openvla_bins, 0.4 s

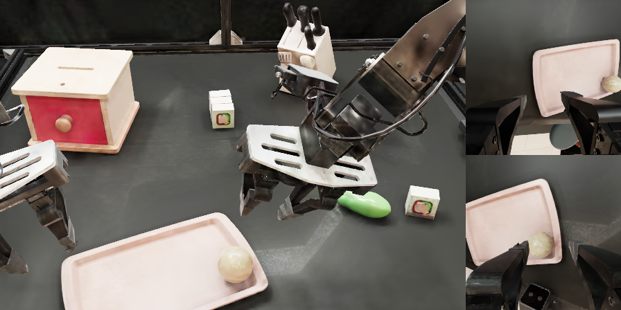R 36 62 574, -45 53 72, 89 19 42, 43. L -198 104 527, 32 68 66, 90 -44 1, 44. Camera 481, 0 -80 -60

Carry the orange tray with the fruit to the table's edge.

128 128 128 128 128 127 214 128 128 128 128 128 128 216
